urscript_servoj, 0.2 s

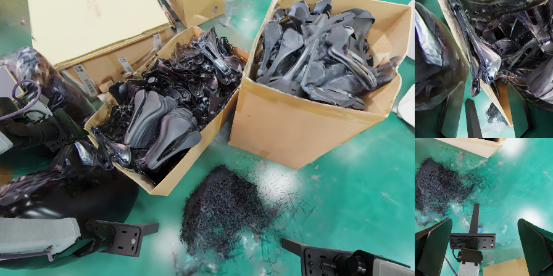R joints -10 85 111 -88 -5 -11, 271 -373 760, 47 0 -88, 2 -100 2, 87. L joints 39 94 50 -16 16 2, 295 510 483, 55 8 -83, 48 -85 23, 57. Camera 96 10 1063, 37 9 -93, 10 -99 -5
servoj([-0.1807, 1.4866, 1.9292, -1.5320, -0.0815, -0.1904]) # right
rq_move(0) # right
servoj([0.6840, 1.6329, 0.8685, -0.2834, 0.2832, 0.0305]) # left
rq_move(89) # left

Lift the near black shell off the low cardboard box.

servoj([0.6977, 1.6568, 0.8503, -0.2217, 0.3202, 0.0118]) # left
rq_move(103) # left
